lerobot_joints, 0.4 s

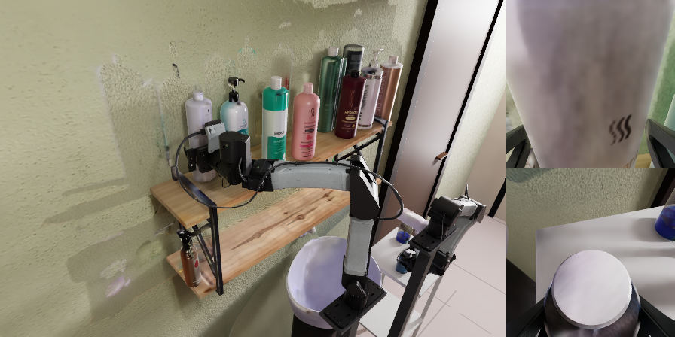R joints -91 204 75 57 -58 -69, 137 -435 77, 84 -19 -51, -22 -98 -1, 57. L joints 37 94 84 8 41 0, 458 436 847, 100 -7 -2, -7 -100 1, 98. Camera -312 861 1325, 66 -52 -54, -62 -79 1
{"right_j1.pos": -91.5, "right_j2.pos": 204.3, "right_j3.pos": 74.8, "right_j4.pos": 57.3, "right_j5.pos": -57.6, "right_j6.pos": -68.9, "right_grip.pos": 58, "left_j1.pos": 37.0, "left_j2.pos": 93.7, "left_j3.pos": 84.4, "left_j4.pos": 8.1, "left_j5.pos": 41.0, "left_j6.pos": 0.1, "left_grip.pos": 99}

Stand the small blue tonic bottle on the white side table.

{"right_j1.pos": -91.5, "right_j2.pos": 204.6, "right_j3.pos": 74.4, "right_j4.pos": 56.5, "right_j5.pos": -56.6, "right_j6.pos": -68.3, "right_grip.pos": 94, "left_j1.pos": 37.0, "left_j2.pos": 93.7, "left_j3.pos": 84.4, "left_j4.pos": 8.1, "left_j5.pos": 41.0, "left_j6.pos": 0.1, "left_grip.pos": 100}
